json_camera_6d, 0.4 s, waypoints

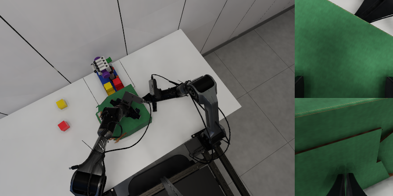R -33 12 1034, -93 21 30, -11 -94 31, 0. L -90 47 933, 22 -8 97, 87 47 -16, 77. Camera 1038, 0 -31 -95
{"right": {"position": [-0.033, 0.012, 1.034], "rotation": [-0.351, -0.252, -0.902, -0.113, -0.945, 0.308], "gripper": 0.000}, "left": {"position": [-0.090, 0.047, 0.933], "rotation": [0.448, -0.877, -0.173, 0.866, 0.474, -0.158], "gripper": 0.077}}

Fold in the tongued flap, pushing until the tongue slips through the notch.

{"right": {"position": [-0.060, 0.026, 1.022], "rotation": [-0.347, -0.247, -0.905, -0.133, -0.942, 0.308], "gripper": 0.000}, "left": {"position": [-0.095, 0.067, 0.954], "rotation": [0.446, -0.889, -0.101, 0.870, 0.457, -0.184], "gripper": 0.078}}
